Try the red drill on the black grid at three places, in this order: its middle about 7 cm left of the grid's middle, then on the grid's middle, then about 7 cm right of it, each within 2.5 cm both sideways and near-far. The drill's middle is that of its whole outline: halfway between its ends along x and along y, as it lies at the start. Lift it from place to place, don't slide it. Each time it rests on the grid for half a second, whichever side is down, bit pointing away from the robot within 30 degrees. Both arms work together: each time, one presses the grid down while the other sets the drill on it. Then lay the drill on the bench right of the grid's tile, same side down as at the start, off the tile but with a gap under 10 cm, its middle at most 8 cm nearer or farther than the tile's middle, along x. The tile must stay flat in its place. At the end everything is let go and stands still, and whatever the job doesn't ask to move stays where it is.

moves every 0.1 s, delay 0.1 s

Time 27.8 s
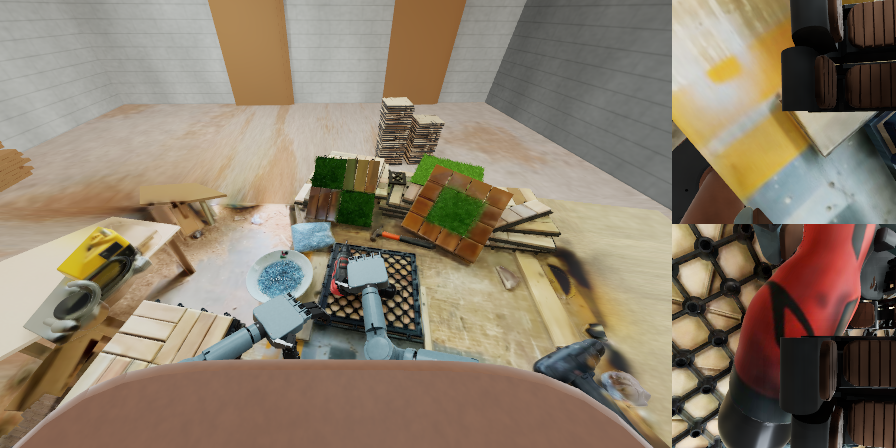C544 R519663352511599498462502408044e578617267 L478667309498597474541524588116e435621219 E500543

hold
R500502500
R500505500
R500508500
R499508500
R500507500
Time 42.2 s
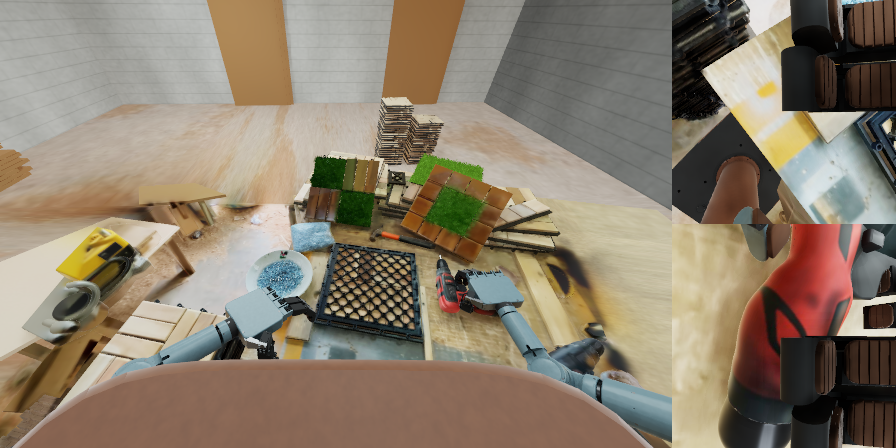C544 R607671343503600495457496410082e647607245 L468649303497596474541525588117e429623214 E500543

R502500498500500500526
R502501498500500500509
R501495499
R501488500
R500477500
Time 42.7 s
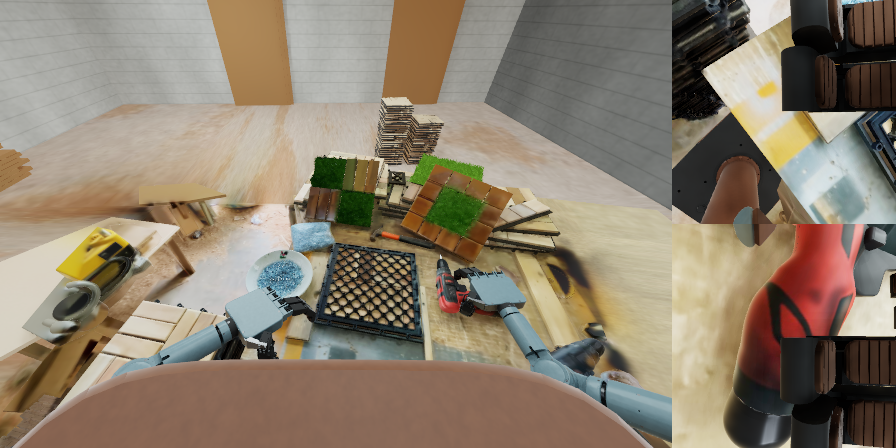C544 R608669342503600494458496410106e649605243 L468649303497596474541525588117e429623214 E500543

R500468500
R500462500
R500459500
R500461500
R499464500
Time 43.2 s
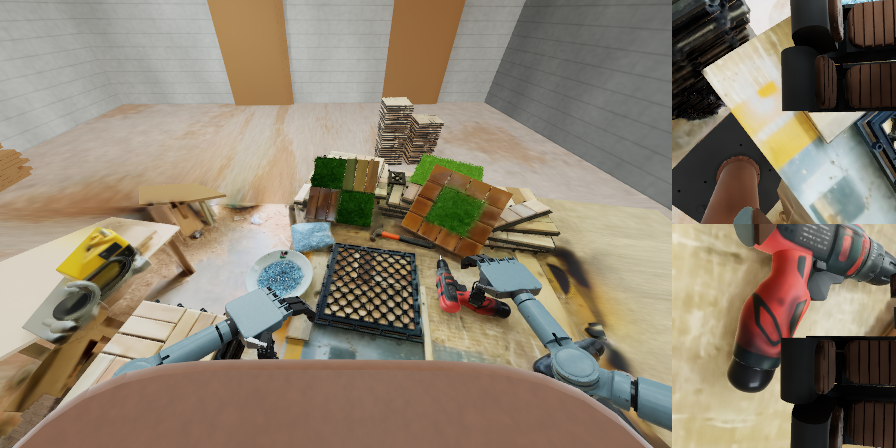C544 R608651341503600493458495410107e654600241 L468649303497596474541525588117e429623214 E500543

R500474500
R500482500
R500491500
R500498501
hold
